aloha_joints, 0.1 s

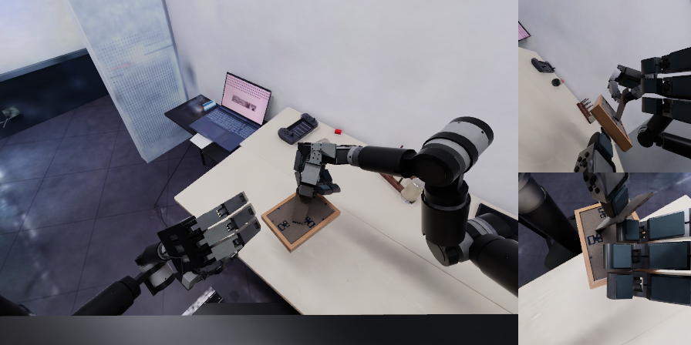R joints 138 -66 -107 -117 26 103 33, 400 -118 300, -64 13 -76, -72 24 65, 0, tips -112 -76 121, -90 -86 112, -54 -87 103, -34 -107 98. L joints -81 -76 -81 71 -142 -100 -4, 318 37 269, 65 -65 -40, 29 -27 92, 76, tips -112 55 138, -130 139 134, -107 160 134, -81 179 130. Torso joints 55. Base. Camera 40 1 812, 65 -1 -76, -1 -100 1
[-1.422, -1.330, -1.412, 1.242, -2.472, -1.753, -0.078, 0.67, -0.112, 0.055, 0.138, -0.130, 0.139, 0.134, -0.107, 0.160, 0.134, -0.081, 0.179, 0.130, 2.415, -1.155, -1.865, -2.035, 0.460, 1.804, 0.583, 0.00, -0.112, -0.076, 0.121, -0.090, -0.086, 0.112, -0.054, -0.087, 0.103, -0.034, -0.107, 0.098, 0.055, 0.000, 0.000, 0.000]

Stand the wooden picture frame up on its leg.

[-1.423, -1.332, -1.412, 1.242, -2.470, -1.753, -0.078, 0.66, -0.111, 0.055, 0.138, -0.130, 0.139, 0.134, -0.107, 0.161, 0.134, -0.081, 0.179, 0.130, 2.442, -1.173, -1.869, -2.011, 0.463, 1.814, 0.571, 0.00, -0.112, -0.076, 0.121, -0.090, -0.086, 0.112, -0.055, -0.088, 0.104, -0.034, -0.107, 0.099, 0.055, 0.000, 0.000, 0.000]
